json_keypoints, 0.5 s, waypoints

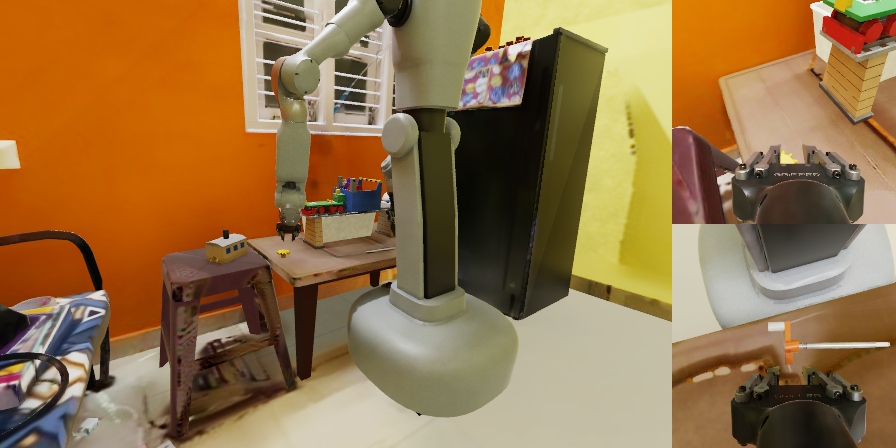R 175 -83 63, -16 -1 -99, 24 97 -4, 30. L 305 393 76, 68 -25 -69, -42 -91 -7, 29. Camera -814 885 450, 81 -53 -25, -54 -84 1
{"right": {"points": [194.5, -82.6, 181.8, 169.3, -107.6, 64.4, 181.5, -58.8, 62.2]}, "left": {"points": [223.6, 423.6, 158.4, 294.6, 370.8, 73.7, 315.2, 415.6, 77.4]}}

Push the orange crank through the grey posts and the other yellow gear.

{"right": {"points": [194.9, -82.3, 181.3, 169.7, -107.2, 64.0, 181.9, -58.7, 61.8]}, "left": {"points": [196.0, 445.8, 143.7, 269.5, 399.0, 57.6, 284.2, 446.5, 58.7]}}
